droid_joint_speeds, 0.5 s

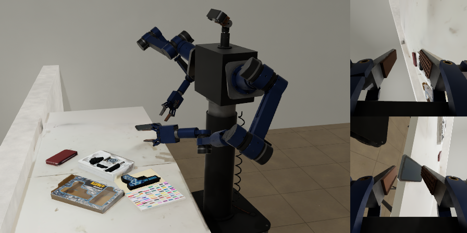R joints -122 13 -124 -106 77 61, 106 -462 53, 70 38 -60, 61 12 78, 48. L joints 50 62 -105 59 43 -14, 359 -26 142, 59 -77 -25, -2 30 -96, 45. Torso joints 60. Base. Head -8 55. Camera 855 1591 853, -35 -87 -34, -93 37 0

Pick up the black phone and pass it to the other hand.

[0.09, 1.60, 1.38, 0.07, 1.05, -0.04, 0.35, 0.20, 0.72, 0.37, -0.11, 0.72, -0.09, 0.40, 0.000, 0.000, 0.000, -0.013, 0.00, 0.00]
